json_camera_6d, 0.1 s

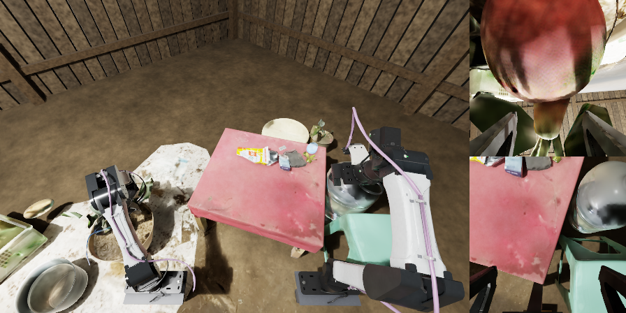R 374 68 666, 2 23 97, 100 -2 -1, 90. L -578 299 947, -55 82 17, 63 54 -56, 55. Camera 1220, -1 -63 -77
{"right": {"position": [0.374, 0.068, 0.666], "rotation": [-0.017, -0.974, 0.227, 1.000, -0.021, -0.013], "gripper": 0.090}, "left": {"position": [-0.578, 0.299, 0.947], "rotation": [0.547, 0.197, 0.813, 0.630, 0.543, -0.556], "gripper": 0.055}}

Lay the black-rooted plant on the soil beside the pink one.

{"right": {"position": [0.374, 0.068, 0.666], "rotation": [-0.018, -0.974, 0.227, 1.000, -0.021, -0.012], "gripper": 0.090}, "left": {"position": [-0.571, 0.297, 0.952], "rotation": [0.560, 0.171, 0.811, 0.634, 0.541, -0.552], "gripper": 0.056}}
